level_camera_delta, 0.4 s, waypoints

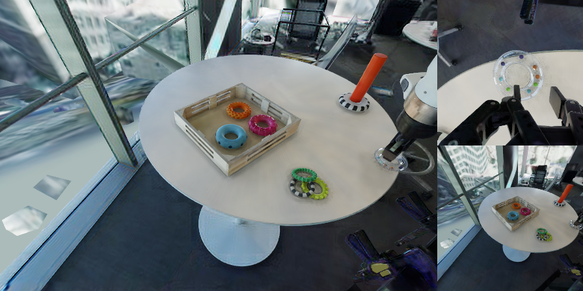R 474 416 373, 26 95 17, -77 31 -56, 41. Camera 479, 1 73 69, 100 -1 0

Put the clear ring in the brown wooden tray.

R502508496502500501501
